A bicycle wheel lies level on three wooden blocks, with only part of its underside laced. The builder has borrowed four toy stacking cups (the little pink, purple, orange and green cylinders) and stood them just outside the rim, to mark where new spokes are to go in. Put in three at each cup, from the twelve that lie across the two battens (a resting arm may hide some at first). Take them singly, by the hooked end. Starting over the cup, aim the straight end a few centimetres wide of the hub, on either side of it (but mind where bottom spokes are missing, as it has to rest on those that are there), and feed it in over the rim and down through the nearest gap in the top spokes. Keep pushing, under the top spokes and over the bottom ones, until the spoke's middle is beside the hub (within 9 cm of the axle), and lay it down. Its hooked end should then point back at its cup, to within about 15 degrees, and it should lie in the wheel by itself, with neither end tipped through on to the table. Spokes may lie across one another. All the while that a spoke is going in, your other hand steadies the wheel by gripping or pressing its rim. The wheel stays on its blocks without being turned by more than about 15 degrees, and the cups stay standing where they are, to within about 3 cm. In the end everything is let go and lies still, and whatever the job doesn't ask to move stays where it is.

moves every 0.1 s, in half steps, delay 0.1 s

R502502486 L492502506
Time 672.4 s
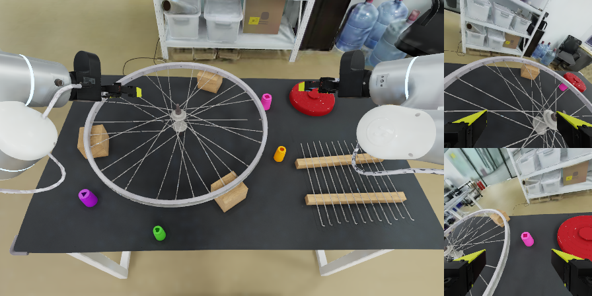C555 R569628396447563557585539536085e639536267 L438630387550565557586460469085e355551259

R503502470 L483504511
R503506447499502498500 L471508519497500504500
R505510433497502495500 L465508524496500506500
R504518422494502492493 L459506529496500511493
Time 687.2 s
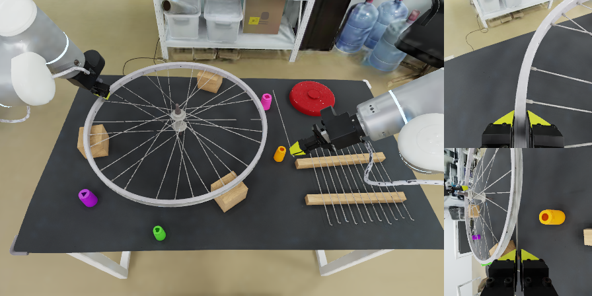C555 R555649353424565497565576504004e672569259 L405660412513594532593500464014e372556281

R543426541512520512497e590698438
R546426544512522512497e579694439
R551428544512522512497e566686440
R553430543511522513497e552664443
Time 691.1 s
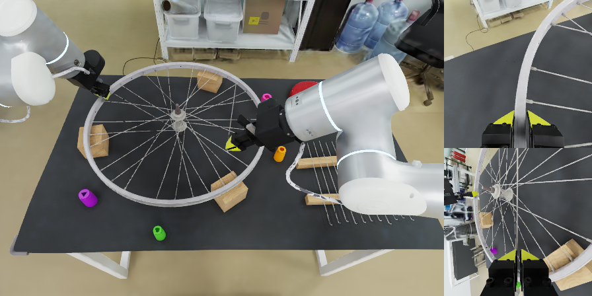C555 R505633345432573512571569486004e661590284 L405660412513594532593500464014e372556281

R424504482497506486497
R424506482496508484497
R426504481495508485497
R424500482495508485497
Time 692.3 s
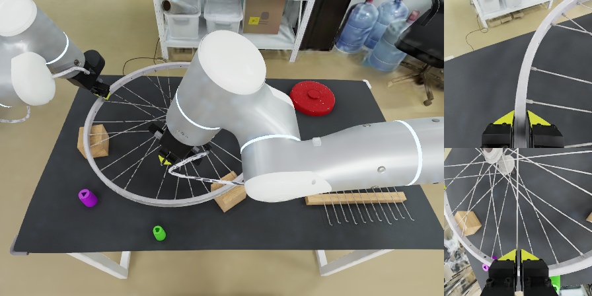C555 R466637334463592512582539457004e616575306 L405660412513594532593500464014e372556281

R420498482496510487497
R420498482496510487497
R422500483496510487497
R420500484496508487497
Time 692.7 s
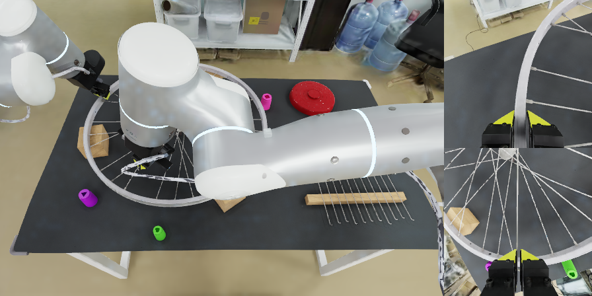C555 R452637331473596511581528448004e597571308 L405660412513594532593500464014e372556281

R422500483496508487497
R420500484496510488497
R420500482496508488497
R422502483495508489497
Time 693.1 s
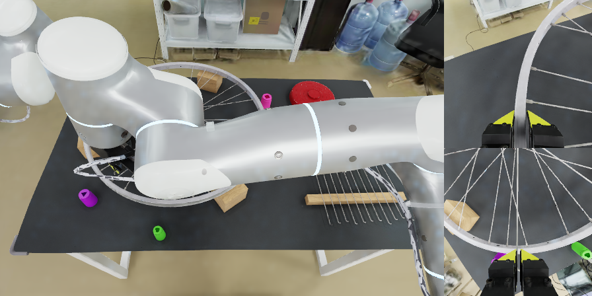C555 R439638328483598508579518442004e577569306 L405660412513594532593500464014e372556281

R420500484496508491497
R420502484498508492497
R420504482498508492497
R420512479496506493497
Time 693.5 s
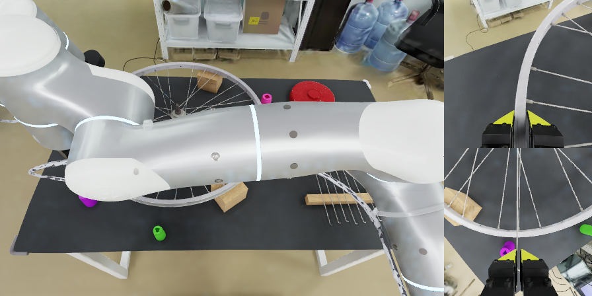C555 R425639324490599506577511437004e558569302 L405660412513594532593500464014e372556281

R420516482497504495497
R425520484499504494497
R435520485
R452516488
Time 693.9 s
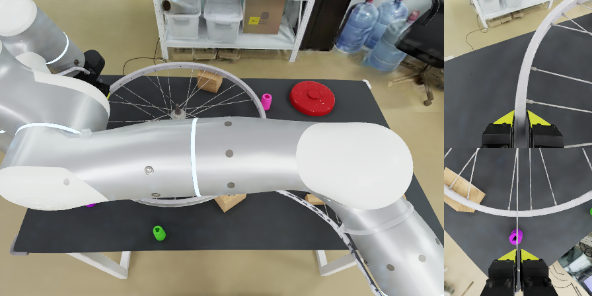C555 R411642321493600504575508435004e542572295 L405660412513594532593500464014e372556281

R464514491
R471512495
R474510493
R479510493
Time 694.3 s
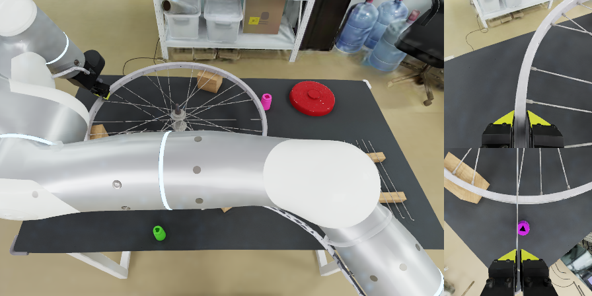C555 R405644320493600504575508435004e535575292 L405660412513594532593500464014e372556281

R482508495
R485506496
R489504496
R489504496
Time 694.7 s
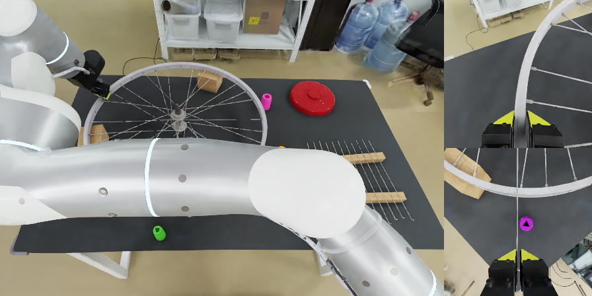C555 R402645319493600504575508434004e531576290 L405660412513594532593500464014e372556281

R489504496
R487504497
R489504496
R495502498
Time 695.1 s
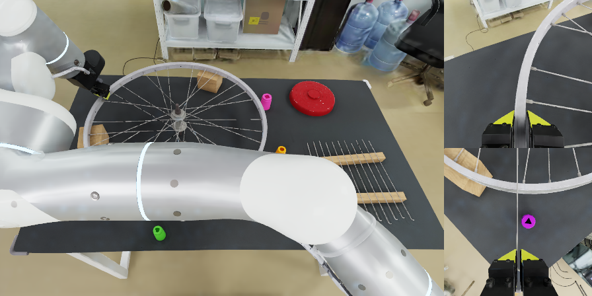C555 R400646319493600505575508434004e530577288 L405660412513594532593500464014e372556281

hold
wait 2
R508510512496500500497
R516522523494500501497
R528528538494502501497
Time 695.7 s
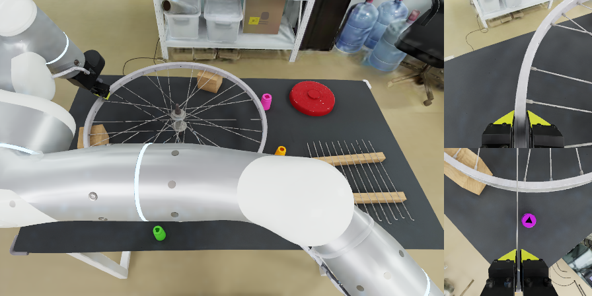C555 R401648320493600503576507435004e530578289 L405660412513594532593500464014e372556281

R534528541
R543516550497500499497
R550508560498500496497
R539502552
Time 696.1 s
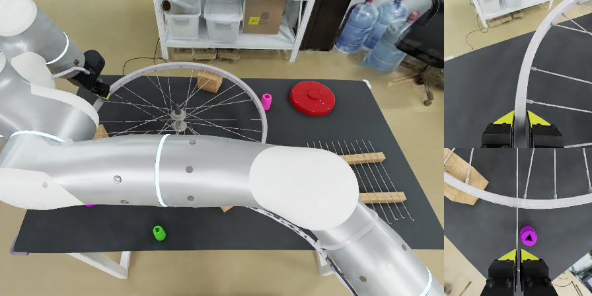C555 R408652328495600500576504435004e535581294 L405660412513594532593500464014e372556281

R539500552
R545502556500500496497
R537502544
R535500548
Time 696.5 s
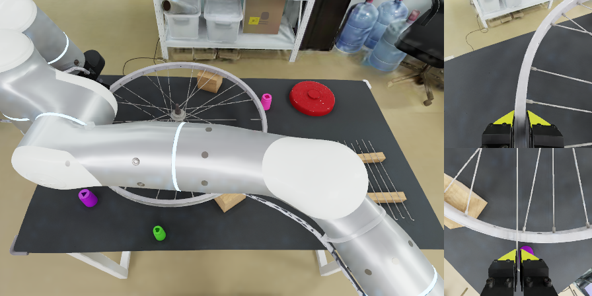C555 R415653337497600500576502435004e539581297 L405660412513594532593500464014e372556281

R545500554499502498497
R537500544
R537504547501502497497
R542514548504500494497
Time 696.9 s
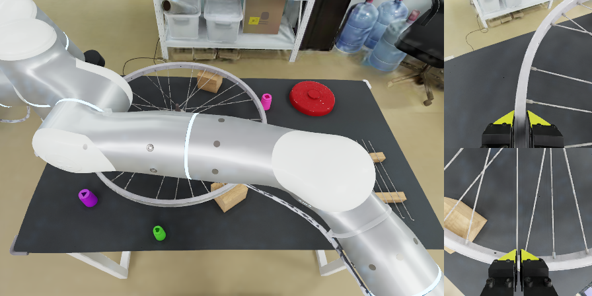C555 R422653344498600500576501436004e542582299 L405660412513594532593500464014e372556281

R550518560505502493497
R552514564506502495497
R553512563504502496497
R552512559
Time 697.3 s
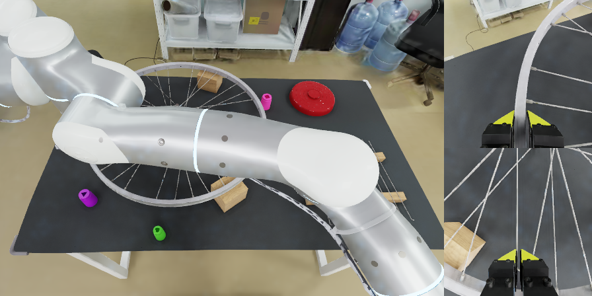C555 R431657355502600503577500436004e545583301 L405660412513594532593500464014e372556281

R536508540
R530506534504502498497
R529506532
R529506532
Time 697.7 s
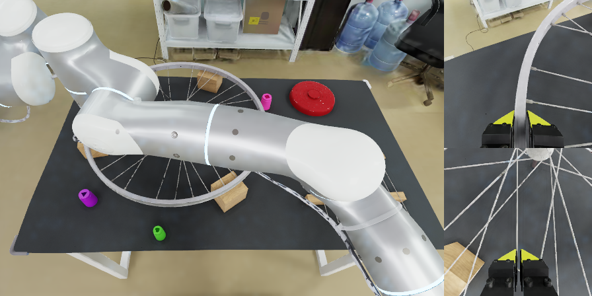C555 R436658361503600505576500435004e548584303 L405660412513594532593500464014e372556281

R526504530501502497497
R520506523
R514508520501502502497
R512510516
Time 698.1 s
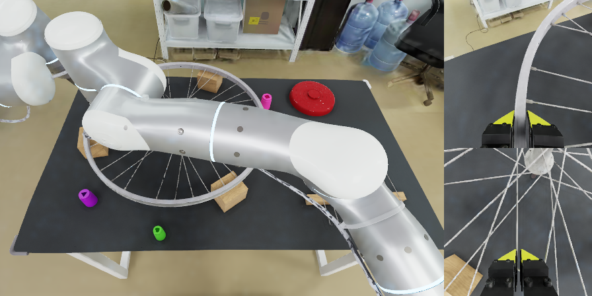C555 R440660365504600505576500435004e550585304 L405660412513594532593500464014e372556281

R516508514
R513506513498500501497
R509502509
R508502512
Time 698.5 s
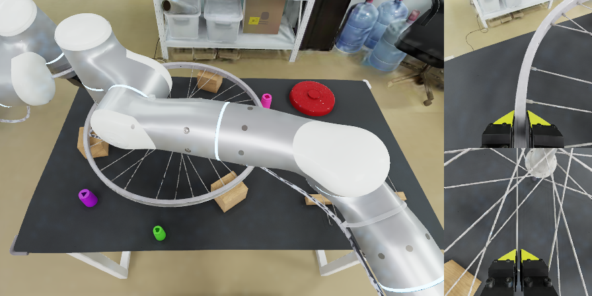C555 R442661367503600504576500435004e552585305 L405660412513594532593500464014e372556281

R508502512496500502497
R510502511
R506502508
R504502503
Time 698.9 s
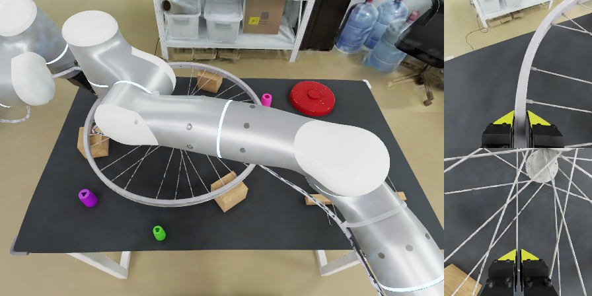C555 R443661369503600503576500435004e552586305 L405660412513594532593500464014e372556281

hold
hold
hold
R502500499499500503514
R500500500499500503508
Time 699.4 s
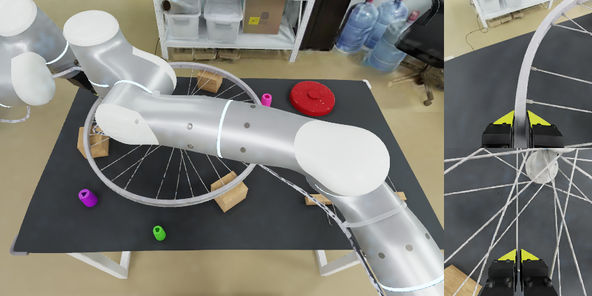C555 R443662368502600502576500435007e553586306 L405660412513594532593500464014e372556281

hold
hold
hold
hold
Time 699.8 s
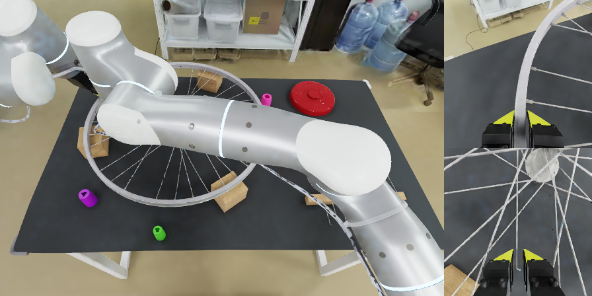C555 R443662369502600502576500435012e553586306 L405660412513594532593500464014e372556281

hold
R500486500
R500472500
R502452499
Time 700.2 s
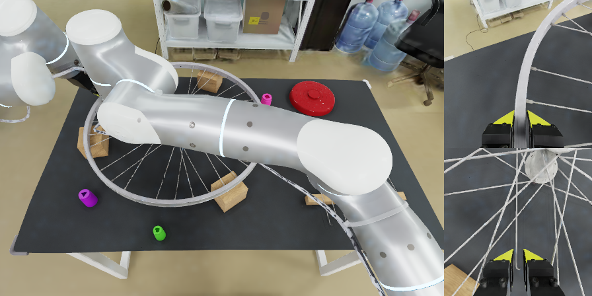C555 R443660369502600502576500435012e554585306 L405660412513594532593500464014e372556281

R503438496
R534424483
R564416473
R587414468502496499500
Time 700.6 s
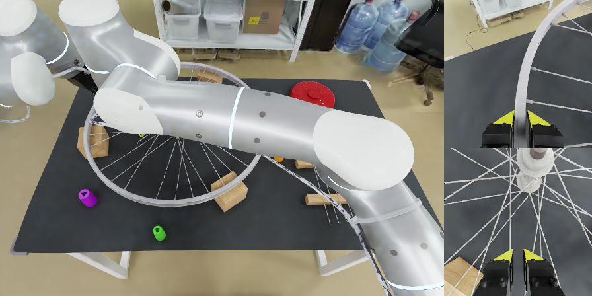C555 R449647365502600502576500435012e561578306 L405660412513594532593500464014e372556281

R596418468502492499500
R596422464502488499500
R596422464503486501500
R575440472501488502500
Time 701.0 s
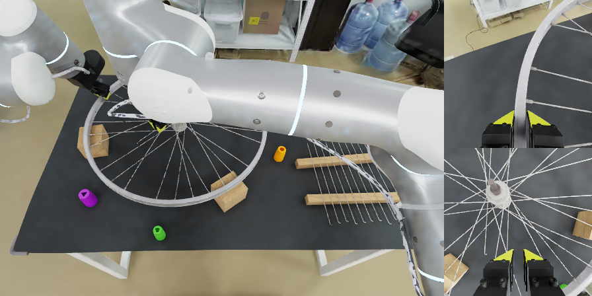C555 R467633358502600503580500440012e580568307 L405660412513594532593500464014e372556281

R558460478500492500500
R558490478502492499500
R564508473502488499500
R571518472502486499500
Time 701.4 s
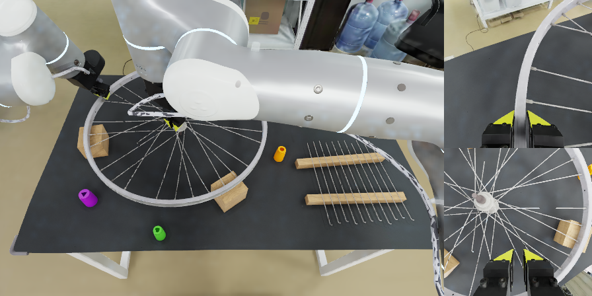C555 R478628354502600504584501446012e595565306 L405660412513594532593500464014e372556281

R571522472500488500500
R571524472500488500504
R570522474502486499500
R569522473501486497500
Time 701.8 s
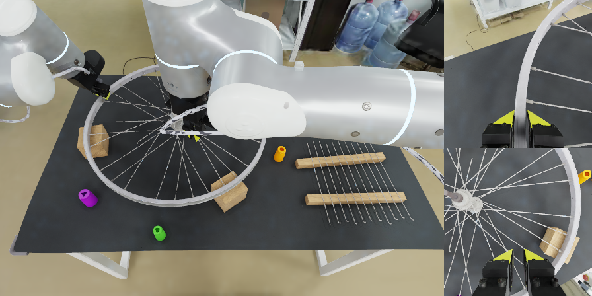C555 R491632349501600505589501454015e610565304 L405660412513594532593500464014e372556281

R568522471501486497500
R569522473502486499500
R569524473502486499500
R571524472500486500500
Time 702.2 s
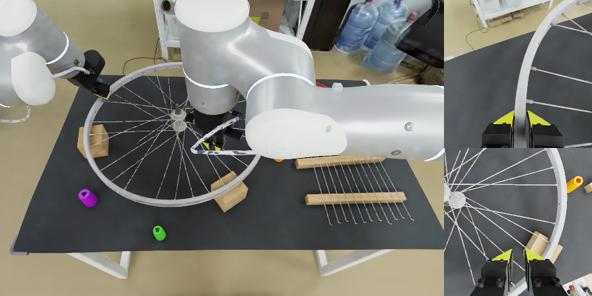C555 R503636344501600507593501464015e623566301 L405660412513594532593500464014e372556281

R568524471500486500500
R569522473502486499505
R571522472501486497505
R570522470501488497500
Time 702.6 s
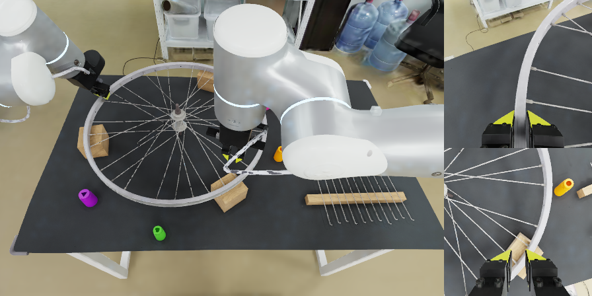C555 R516640338501600507597501475019e636568295 L405660412513594532593500464014e372556281

R569522473502488499500
R568522471502486499500
R571524472500488500500
R571524472500488500500
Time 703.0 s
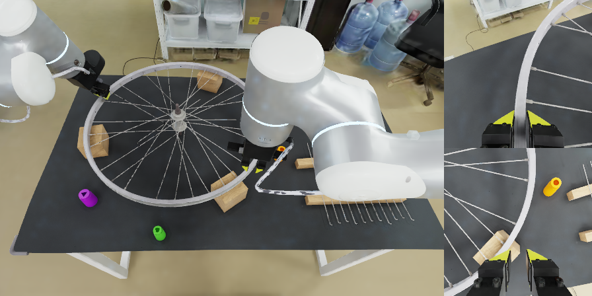C555 R528644333500600509599501485019e648568287 L405660412513594532593500464014e372556281

R571524472501490497500
R570524470501490497500
R568522471502490499500
R571522472502492499505
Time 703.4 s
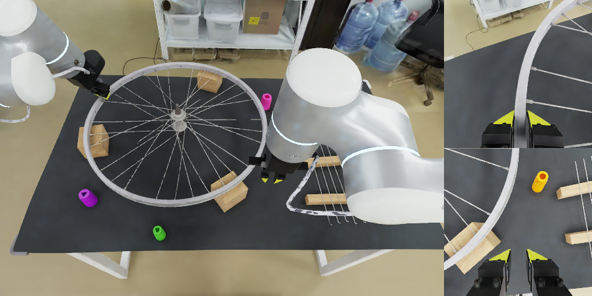C555 R540648328500600510600501494019e659568277 L405660412513594532593500464014e372556281

R573524471499492498505
R571524472499492498500
R571524472502494499500
R570524470501494497500
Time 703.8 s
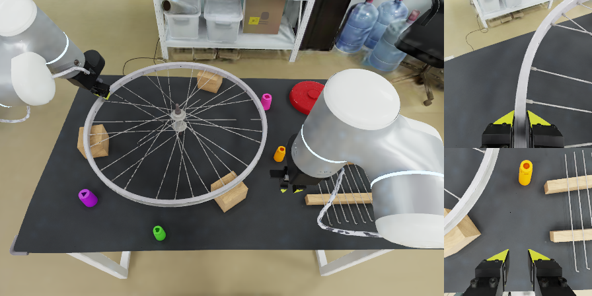C555 R552652323499599511600501501024e668567264 L405660412513594532593500464014e372556281

R573526468499496498500
R571524472499498498500
R574524470499498498500
R572526469
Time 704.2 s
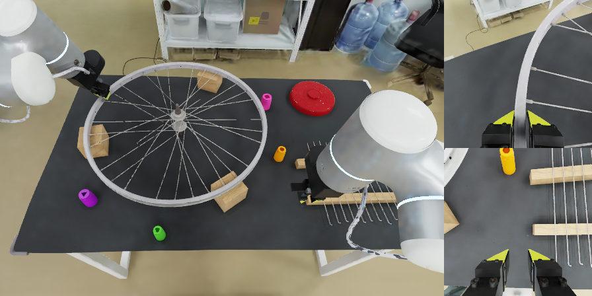C555 R565656318498599511600501506024e673563249 L405660412513594532593500464014e372556281

R569526473
R549520478
R539518483
R533516486e505492464
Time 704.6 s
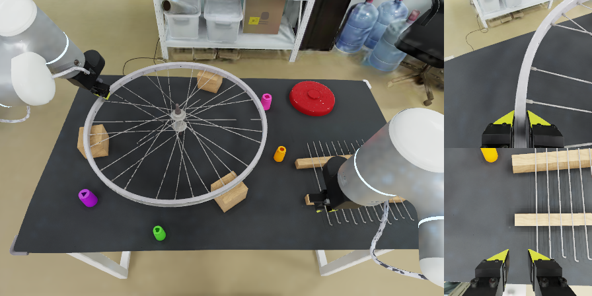C555 R574659314498599511600501506024e675558236 L405660412513594532593500464014e372556281

R535518485e504494467
R526514485
R521512488
R516510492
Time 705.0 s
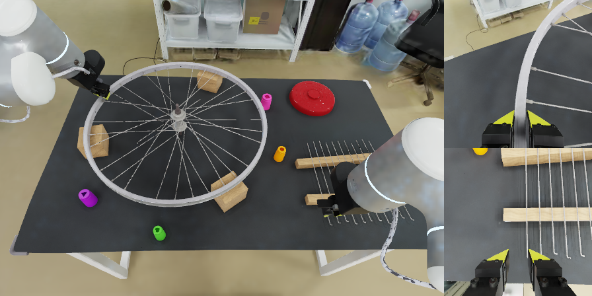C555 R579662312499599511600501505024e675556231 L405660412513594532593500464014e372556281

R514508493
R514508493
R514508493
R514508493
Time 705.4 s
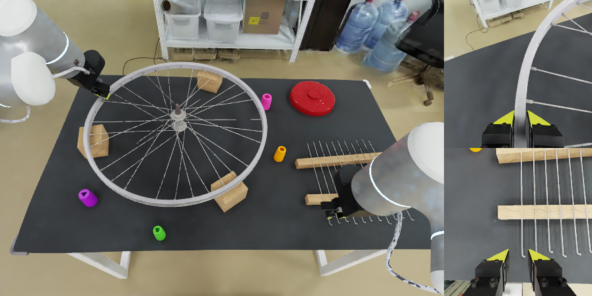C555 R581662311499599511600501505024e674555228 L405660412513594532593500464014e372556281

R513508494
R509506496e504506496
R503504496e506508499
R496502497
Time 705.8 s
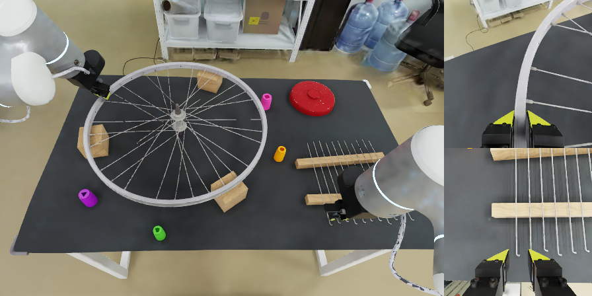C555 R583663311499599511600500505024e674554226 L405660412513594532593500464014e372556281

hold
hold
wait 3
R501518506500498500487
R501530511500500500487
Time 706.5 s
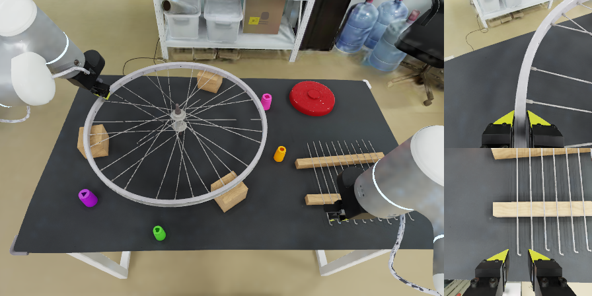C555 R583664312499599511600500506019e675556227 L405660412513594532593500464014e372556281

R498534505498502501492
R499528503
R497524499
R497520499
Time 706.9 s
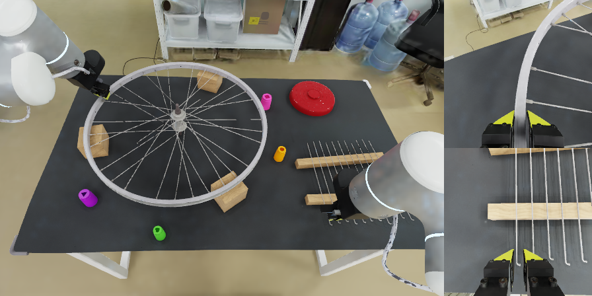C555 R583669313500599511600500505011e677560231 L405660412513594532593500464014e372556281

R497518499
R497514499e511524508
R499514498e511524508
R497510499
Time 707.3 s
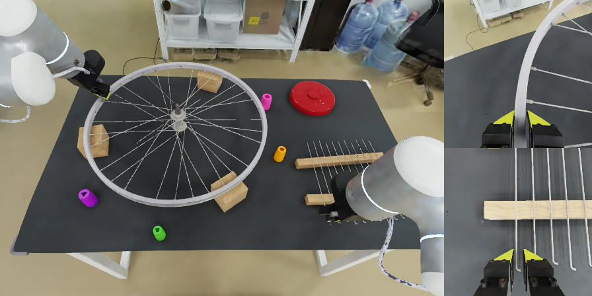C555 R583672313500599511600500505011e678563233 L405660412513594532593500464014e372556281

R499508498
R500502500500500500489
R500498500500500500489
hold
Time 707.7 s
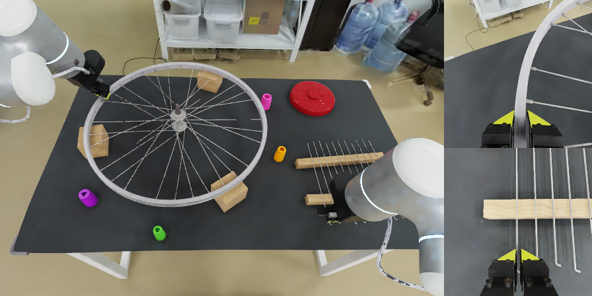C555 R583673312499599511600500505004e679564233 L405660412513594532593500464014e372556281

hold
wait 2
R500484500
R500470500
R493454504
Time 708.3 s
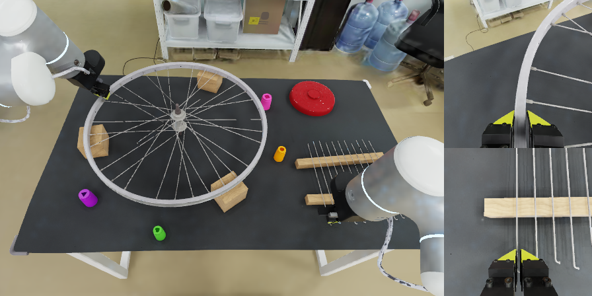C555 R583671312499600510600501505004e678563233 L405660412513594532593500464014e372556281

R487446506
R452430511
R421418512
R391410514505498502497
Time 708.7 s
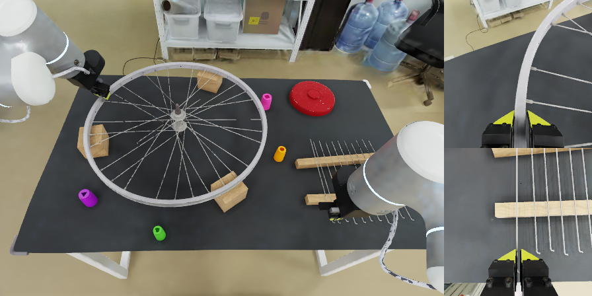C555 R577660311501600508600499502004e676562236 L405660412513594532593500464014e372556281

R384410513504498504497e489540608
R380412515505500506497e476536614
R381412512504502507497
R384414509503504505497
